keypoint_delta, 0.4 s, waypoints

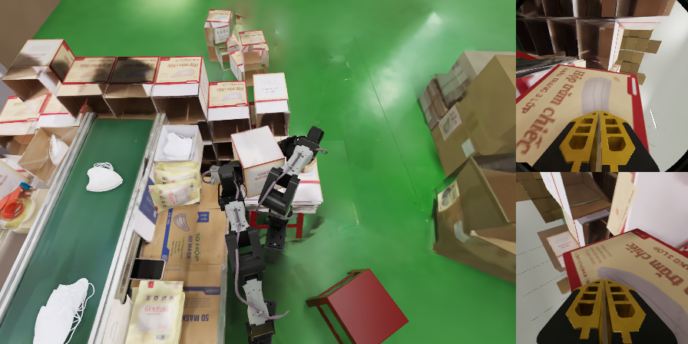R 88 951 701, -59 55 59, 16 80 -58, 0. L -91 968 624, 7 35 94, -11 -93 35, 0. Camera 1135, 0 86 52, 100 0 0

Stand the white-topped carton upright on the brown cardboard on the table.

R468475473458480465460481468 L518459445485483506486492505
